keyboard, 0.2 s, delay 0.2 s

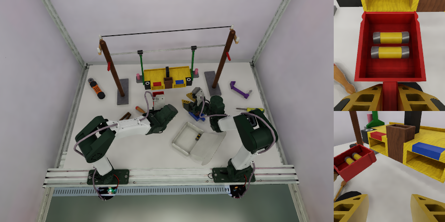R 90 815 539, -78 15 61, 62 4 79, 40. L -50 843 500, -6 56 82, 100 0 8, 13. Camera 950, -1 87 50, 100 1 0

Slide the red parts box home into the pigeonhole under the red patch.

L> x13
